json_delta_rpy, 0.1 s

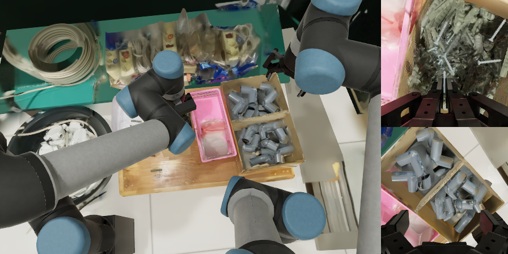R 335 -309 306, -1 0 -100, -65 -76 1, 85. L 389 1 90, 0 0 -100, -31 95 0, 3. Camera -9 -24 933, 37 -2 -93, -10 -99 -1

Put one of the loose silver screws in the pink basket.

{"left": {"position": {"x": -0.2, "y": 0.3, "z": 6.6}, "grip": 0.00}}
